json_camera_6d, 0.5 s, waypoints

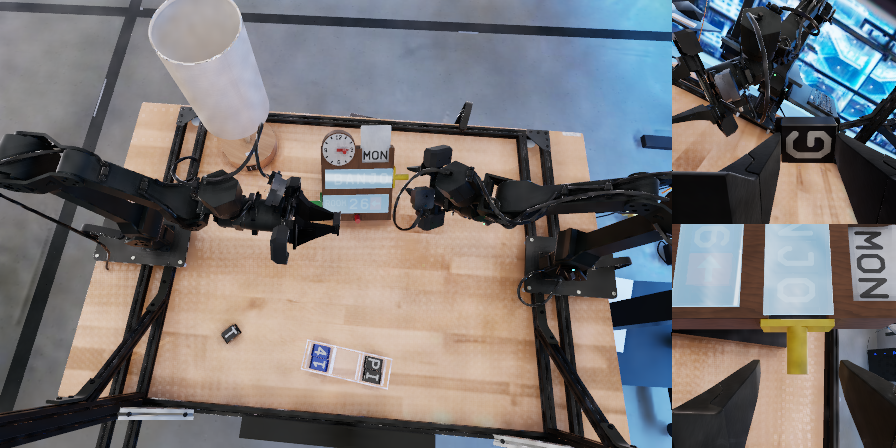R 170 -100 865, -55 -36 76, -1 -90 -43, 45. L -13 -2 686, 99 10 1, -6 66 -75, 31. Camera 905, 0 -34 -94
{"right": {"position": [0.170, -0.100, 0.865], "rotation": [-0.836, 0.247, -0.490, -0.013, -0.902, -0.432], "gripper": 0.045}, "left": {"position": [-0.013, -0.002, 0.686], "rotation": [0.083, -0.743, -0.664, -0.061, 0.661, -0.748], "gripper": 0.031}}

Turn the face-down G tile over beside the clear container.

{"right": {"position": [0.170, -0.100, 0.865], "rotation": [-0.836, 0.247, -0.490, -0.013, -0.902, -0.433], "gripper": 0.046}, "left": {"position": [0.013, 0.074, 0.766], "rotation": [0.554, -0.493, -0.671, -0.002, 0.805, -0.593], "gripper": 0.001}}
